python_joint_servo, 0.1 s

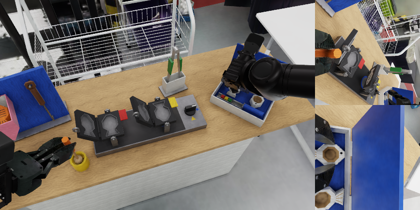R joints -93 -44 120 -83 -157 -13 -64, 606 -371 129, 34 -40 -85, -78 -63 -1, 41. L joints -8 77 -16 -120 62 28 -20, 494 215 237, 56 -65 -51, -77 -64 -3, 16. Camera 155 77 835, 53 -17 -83, -30 -95 0
right.servo_j([-1.620, -0.769, 2.088, -1.448, -2.734, -0.227, -1.126])
right.gripper.move(0.041)
left.servo_j([-0.148, 1.341, -0.287, -2.090, 1.090, 0.486, -0.354])
left.gripper.move(0.016)

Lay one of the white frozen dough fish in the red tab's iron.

right.servo_j([-1.621, -0.773, 2.091, -1.455, -2.731, -0.228, -1.127])
right.gripper.move(0.000)
left.servo_j([-0.131, 1.319, -0.309, -2.072, 1.055, 0.462, -0.356])
left.gripper.move(0.000)
